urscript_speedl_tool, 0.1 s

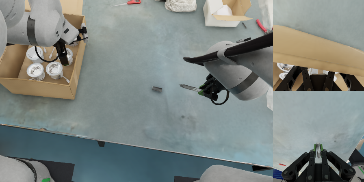R 328 771 369, -23 97 9, -27 3 -96, 15. L -240 808 522, 0 100 -1, 29 -1 -96, 65. Camera 850, 7 91 42, 100 -8 0

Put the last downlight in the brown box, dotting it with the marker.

speedl(in_tool([0.008, 0.002, 0.035, 0.02, -0.02, -0.02]), a=5) # right
rq_move(255) # right
speedl(in_tool([0.002, 0.006, 0.012, 0.00, 0.00, 0.00]), a=5) # left
rq_move(183) # left
